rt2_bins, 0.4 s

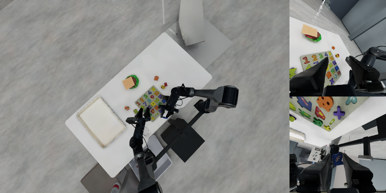R 161 2 130, -37 69 -62, -80 -58 -16, 32. L 293 79 187, 54 -78 -31, -37 -56 74, 59. Camera 290 79 943, 9 -8 -99, -66 -75 0

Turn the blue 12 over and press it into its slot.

0 124 122 110 98 118 151 183 166 146 121 154 122 158 101
